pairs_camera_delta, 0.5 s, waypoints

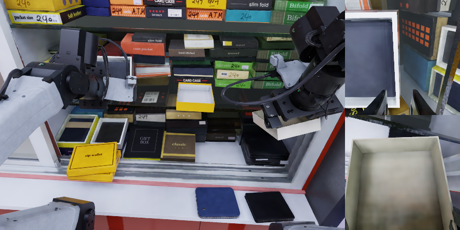R 258 7 483, 11 44 89, 97 -23 -1, 92. L -190 -70 597, -3 -6 100, -2 100 6, 25. Camera 538, 2 -83 -55

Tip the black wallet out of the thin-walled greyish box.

R: position x=-11 y=-65 z=+76 rotation rx=+26.3 ry=-0.8 rz=+15.8 grip=-6 | L: position x=+2 y=+2 z=+1 rotation rx=+0.0 ry=+0.3 rz=+0.4 grip=-2
